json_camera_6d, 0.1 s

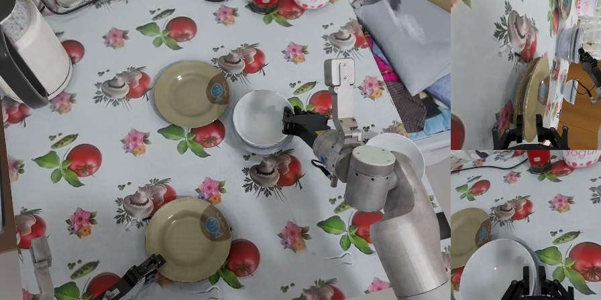R 129 -71 894, -31 -45 84, 95 -11 29, 13. L -122 202 817, 64 -39 66, 35 -61 -71, 19. Camera 878, 0 -35 -94
{"right": {"position": [0.129, -0.071, 0.894], "rotation": [0.043, -0.886, -0.462, 0.950, -0.108, 0.294], "gripper": 0.013}, "left": {"position": [-0.122, 0.202, 0.817], "rotation": [-0.681, -0.685, 0.257, 0.352, -0.615, -0.706], "gripper": 0.019}}

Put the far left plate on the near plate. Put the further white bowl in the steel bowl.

{"right": {"position": [0.136, -0.077, 0.877], "rotation": [0.051, -0.884, -0.464, 0.949, -0.102, 0.298], "gripper": 0.015}, "left": {"position": [-0.129, 0.206, 0.805], "rotation": [-0.682, -0.685, 0.255, 0.407, -0.646, -0.646], "gripper": 0.018}}
